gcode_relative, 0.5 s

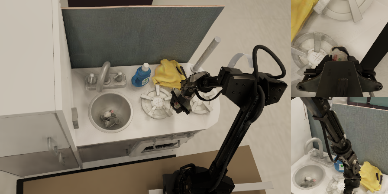R 276 -31 67, -4 0 -100, -87 -50 3, 29. Camera -6 249 765, 40 -21 -89, -6 -98 21

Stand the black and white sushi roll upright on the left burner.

G91 G1 X8.2 Y34.2 Z-0.4 A-0.5 B-0.3 C0.5 S0.0
